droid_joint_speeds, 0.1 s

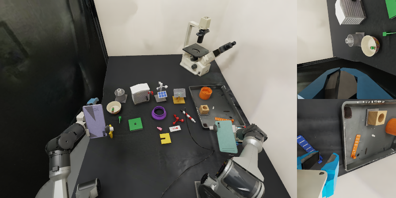R joints -43 73 -47 17 44 -2, 276 -499 75, 40 -23 -89, 90 -6 42, 38. L joints 18 54 -59 -34 51 -99, 331 258 268, 87 -16 -47, -47 8 -88, 48. Camera -112 -6 858, 66 1 -75, 1 -100 -1

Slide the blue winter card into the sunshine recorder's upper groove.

[0.03, 0.21, -0.34, -0.32, 0.38, -0.37, 0.74, 0.00, 0.00, 0.00, 0.00, 0.00, 0.00, 0.68]
